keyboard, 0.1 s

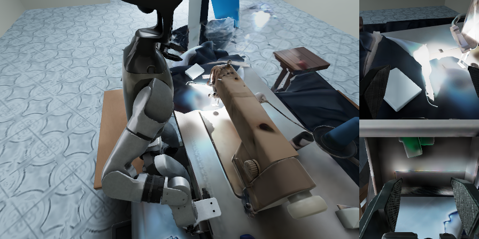R 38 614 87, 16 99 5, 24 1 -97, 49. L 9 407 715, 96 23 -15, -14 -4 -99, 82. Camera 587, 0 78 63, 100 0 0

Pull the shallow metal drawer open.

R> a16 s5 x1
